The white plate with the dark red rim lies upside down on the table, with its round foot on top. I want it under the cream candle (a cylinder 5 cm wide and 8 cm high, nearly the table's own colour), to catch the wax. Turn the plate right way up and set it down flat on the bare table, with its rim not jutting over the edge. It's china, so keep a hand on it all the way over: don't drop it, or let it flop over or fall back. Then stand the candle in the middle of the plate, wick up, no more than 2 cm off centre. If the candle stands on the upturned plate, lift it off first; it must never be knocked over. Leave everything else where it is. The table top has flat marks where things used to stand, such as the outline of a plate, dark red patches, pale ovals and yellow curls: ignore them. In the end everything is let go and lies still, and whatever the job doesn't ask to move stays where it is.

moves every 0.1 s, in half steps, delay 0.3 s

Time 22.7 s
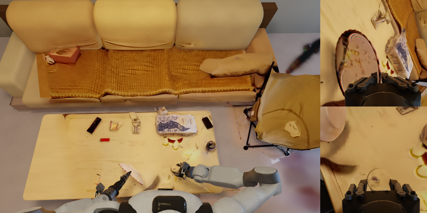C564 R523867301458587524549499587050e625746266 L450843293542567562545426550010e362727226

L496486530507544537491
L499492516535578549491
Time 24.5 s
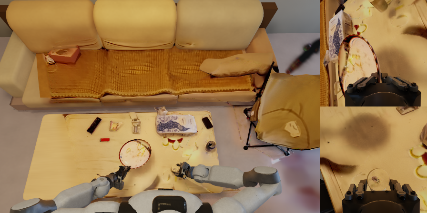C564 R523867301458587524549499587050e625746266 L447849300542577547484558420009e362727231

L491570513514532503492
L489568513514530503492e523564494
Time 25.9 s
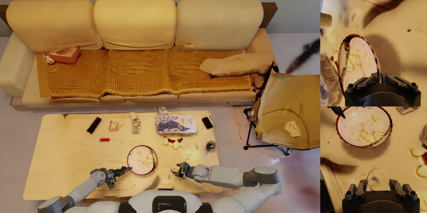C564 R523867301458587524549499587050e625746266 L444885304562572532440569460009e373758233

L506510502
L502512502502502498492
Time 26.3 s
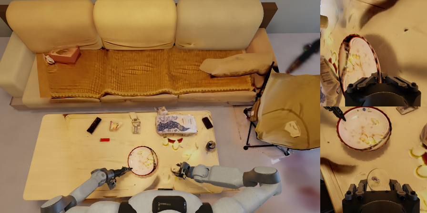C564 R523867301458587524549499587050e625746266 L444888304562572531439569462009e375760234

L506496502
L506496502
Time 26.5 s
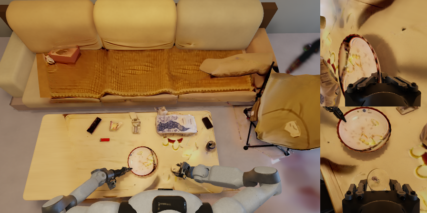C564 R523867301458587524549499587050e625746266 L444890304562572531438569463009e375761234

L506496502
L506496500
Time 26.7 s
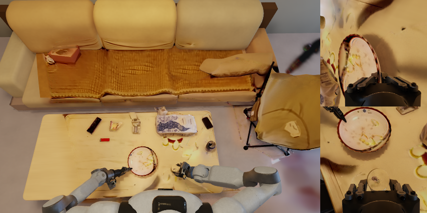C564 R523867301458587524549499587050e625746266 L444890304562572531438569463009e375761234

L504498500
hold
hold
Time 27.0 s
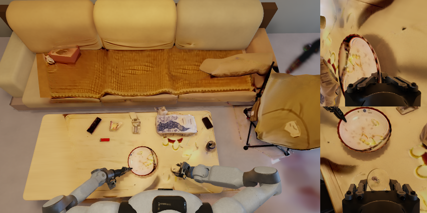C564 R523867301458587524549499587050e625746266 L444890304562572531439570463009e375761234

hold
hold
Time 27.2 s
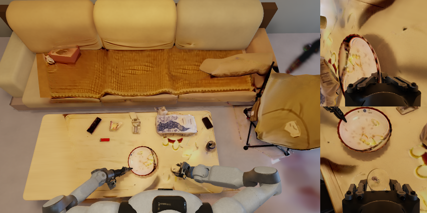C564 R523867301458587524549499587050e625746266 L444890304563571531439570463009e375761234

L500508500500500496492
L500518500498500494492
L496524500498500496492
L494524502500500496492
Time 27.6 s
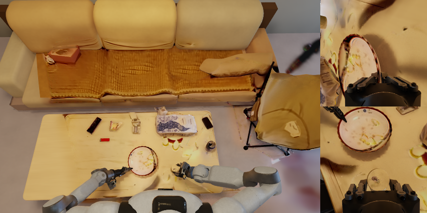C564 R523867301458587524549499587050e625746266 L445890304563571532440571463009e376762234

R473500508 L494522502
R447500516 L494522500
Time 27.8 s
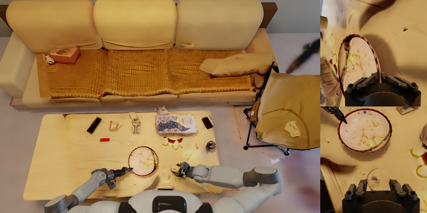C564 R523867301458587524549499587050e625746266 L445891304565569531441572463009e377764235

R428498523 L496512500
R432502525 L496506500
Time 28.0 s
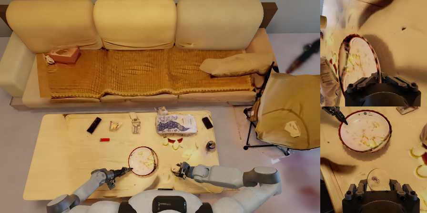C564 R522867301458587524549499587050e624747267 L445894304566568531443573463009e378766235

R442502522 L496504498
R440500522 L496504498500502502517
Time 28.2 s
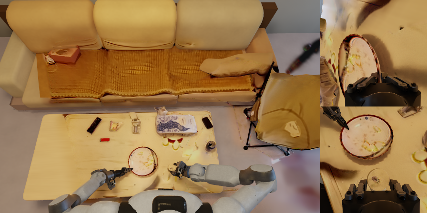C564 R516867303458587524549500587050e621750270 L445895304567568531443573463009e379767236

R438502522 L496504498498502502517
R438500522 L496504498498500502514
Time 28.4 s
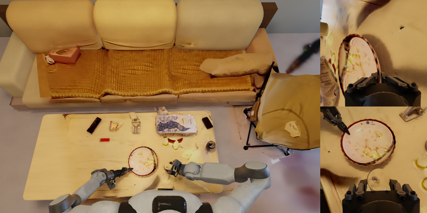C564 R509867305458587524549500587050e617753274 L445895304567568532443573463009e380767236

R442502522e451514541 L490500493
R438504524e445512546 L489492491
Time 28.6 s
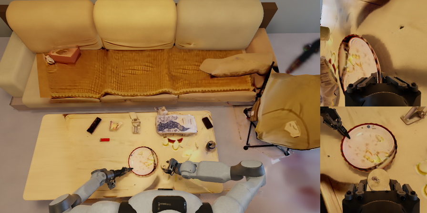C564 R503867307458587524549500587050e613756277 L445895305567568531443573463016e380767236

R440500524 L486490493
R444500524 L479480490
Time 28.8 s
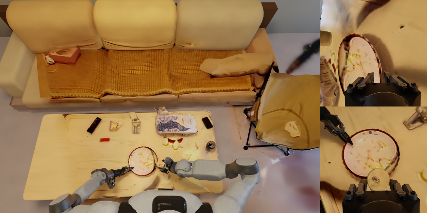C564 R496867309458587524549500587050e608759280 L445895305567568531443573463024e379767236

R440502528 L471472486
R438500526e443502540 L469472486
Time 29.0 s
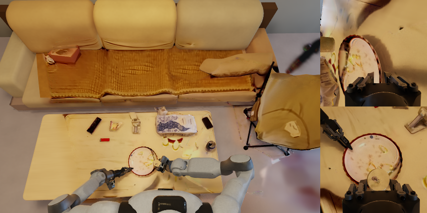C564 R489867310457587524549500587050e603760285 L444894304566568531443573463024e379766236

R440508522e439500540 L467462484
R442512528 L461452479
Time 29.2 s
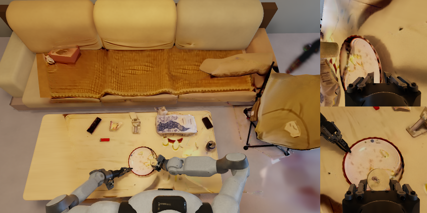C564 R484867313458587524549500587050e597762287 L442892303566568531443573463024e377764235

R446514524 L457456481
R463526519 L465458483
